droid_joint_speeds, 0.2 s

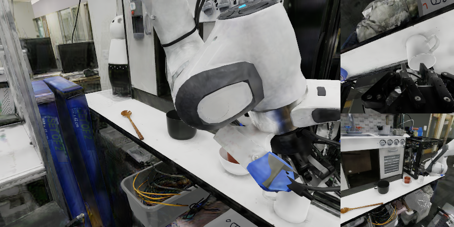R joints -36 8 9 -149 16 185 -15, 484 -273 116, 42 -22 -88, 50 87 2, 34. Camera 64 -333 395, 67 65 -36, 69 -72 -3

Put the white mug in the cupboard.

[-0.02, 0.01, 0.01, 0.01, 0.01, 0.00, -0.01, 0.62]
